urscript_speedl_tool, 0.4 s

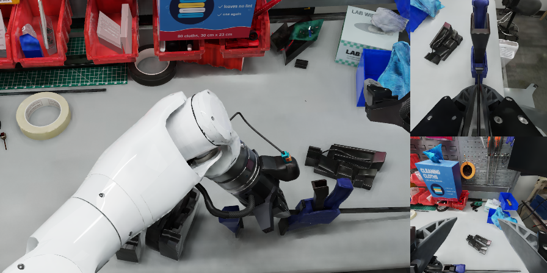R 274 559 515, -9 44 89, 100 0 10, 76. L 138 833 455, 54 84 6, 12 -1 -99, 5. Camera 901, 0 80 60, 100 0 0

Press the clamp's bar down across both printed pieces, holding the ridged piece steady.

speedl(in_tool([0.000, 0.000, 0.000, 0.00, 0.00, -0.01]), a=5) # right
rq_move(13) # right
speedl(in_tool([0.057, -0.001, -0.104, 0.00, 0.00, 0.01]), a=5) # left
rq_move(255) # left
